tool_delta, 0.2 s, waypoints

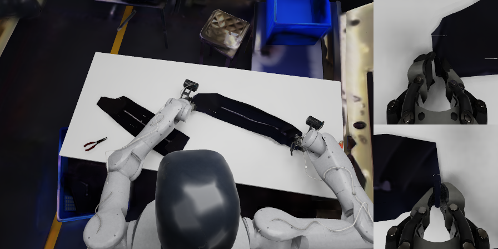R 543 1120 303, 16 95 27, 85 0 -52, 8. L 16 1127 522, 24 83 50, 91 -1 -41, 10. Camera 1144, -1 94 34, 100 1 0

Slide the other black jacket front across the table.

R451473484498497504492 L501466500495501508490
